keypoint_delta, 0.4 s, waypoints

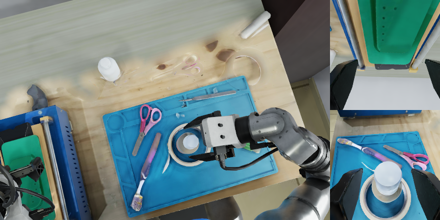R 54 641 59, -82 55 -14, -17 0 99, 55. L -274 600 3, -14 91 39, -94 0 -34, 79. Camera 760, 0 98 19, 100 0 0

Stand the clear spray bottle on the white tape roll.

R502503502500500497502503506 L500500500496500499504500502
